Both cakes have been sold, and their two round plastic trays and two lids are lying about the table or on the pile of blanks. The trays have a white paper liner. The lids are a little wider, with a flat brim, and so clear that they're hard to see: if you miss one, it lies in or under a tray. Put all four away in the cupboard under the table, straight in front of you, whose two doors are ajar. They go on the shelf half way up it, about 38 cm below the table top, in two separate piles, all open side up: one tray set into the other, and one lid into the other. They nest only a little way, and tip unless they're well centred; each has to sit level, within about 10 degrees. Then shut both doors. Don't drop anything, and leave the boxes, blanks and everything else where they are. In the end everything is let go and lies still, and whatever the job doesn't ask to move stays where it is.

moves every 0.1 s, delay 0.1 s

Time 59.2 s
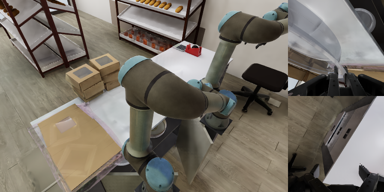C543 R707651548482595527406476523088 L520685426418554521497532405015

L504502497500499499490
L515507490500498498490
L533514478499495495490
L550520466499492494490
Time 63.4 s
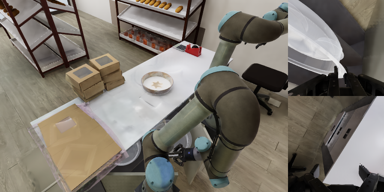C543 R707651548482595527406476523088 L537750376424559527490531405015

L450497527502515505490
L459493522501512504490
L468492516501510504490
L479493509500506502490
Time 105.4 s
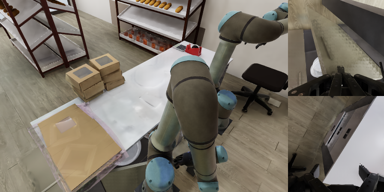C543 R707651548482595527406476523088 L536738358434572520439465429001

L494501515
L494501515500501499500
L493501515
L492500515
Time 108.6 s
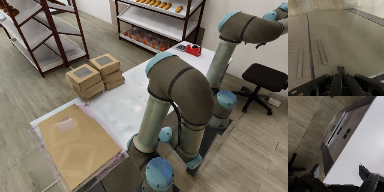C543 R707651548482595527406476523088 L510741396441576527430468436001

L488501510500501499500
L490502509
L492502507
L503484494
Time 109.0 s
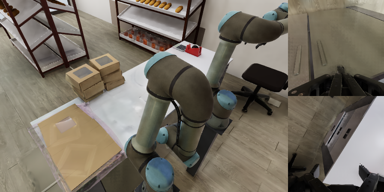C543 R707651548482595527406476523088 L507741400442577528429469437001

L515466483
L528453479501500498540
L530454481502499496540
L537454487505497491540
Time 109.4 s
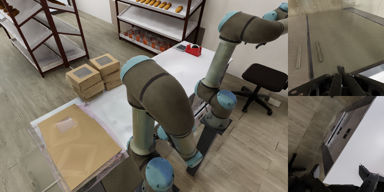C543 R707651548482595527406476523088 L511730394442576528429469437007

L539454489506496489540
L540455491507496488540
L540454491507496488540
L540454491507496487537
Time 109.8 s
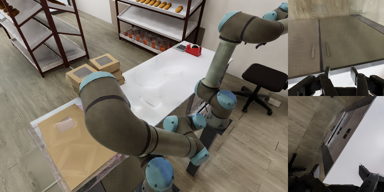C543 R707651548482595527406476523088 L524714389450581531429482432056

L540453490506496487525
L527470494504498492513
L513486497502499497500
L502498501
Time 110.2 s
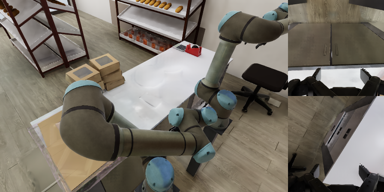C543 R707651548482595527406476523088 L535700386459585535430495429088

L502498501
L502498501
L503498500
L502499500
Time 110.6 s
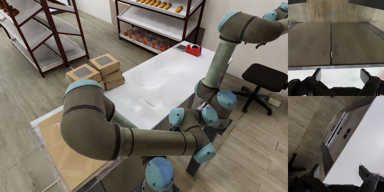C543 R707651548482595527406476523088 L535700386459584535430495429088

hold
hold
hold
hold
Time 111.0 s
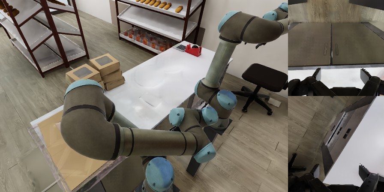C543 R707651548482595527406476523088 L535700386459584535430496429088

hold
hold
hold
hold
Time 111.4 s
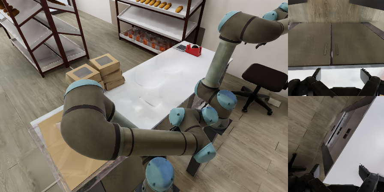C543 R707651548482595527406476523088 L535700386459584535430496429088

hold
hold
hold
hold
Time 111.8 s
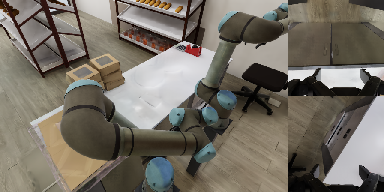C543 R707651548482595527406476523088 L535700386459584535430496429088

done
